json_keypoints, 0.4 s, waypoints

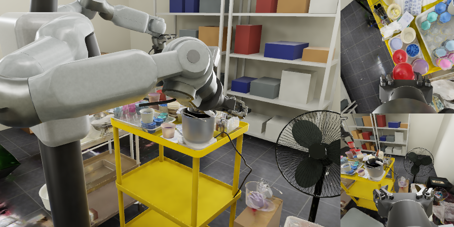R 297 -447 274, 76 31 -57, 40 -92 3, 89. L 686 316 181, 17 -3 -99, -96 23 -17, 67. Camera -266 -900 536, 60 73 -34, 77 -63 0
{"right": {"points": [205.9, -484.4, 342.4, 274.7, -396.7, 272.0, 318.5, -496.9, 275.0]}, "left": {"points": [665.6, 318.9, 299.6, 644.0, 325.4, 173.9, 727.6, 305.7, 188.8]}}

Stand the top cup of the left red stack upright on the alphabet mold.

{"left": {"points": [633.8, 255.5, 361.1, 616.3, 259.5, 236.5, 690.5, 244.9, 249.1]}}
